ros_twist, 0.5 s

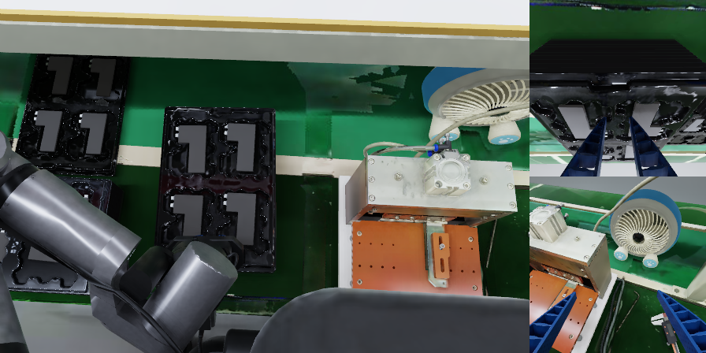R 243 -412 265, 77 31 -57, 36 -93 -1, 101. L 241 139 134, 36 2 -93, -7 100 0, 29. Camera 143 38 882, 28 2 -96, 5 -100 0

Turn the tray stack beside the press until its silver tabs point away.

right_twist: {linear: {x: 0.000, y: 0.000, z: 0.000}, angular: {x: 0.00, y: 0.00, z: 0.00}}
right_gripper: {position: 0.101}
left_twist: {linear: {x: 0.064, y: 0.003, z: 0.005}, angular: {x: 0.10, y: 0.26, z: -0.62}}
left_gripper: {position: 0.039}
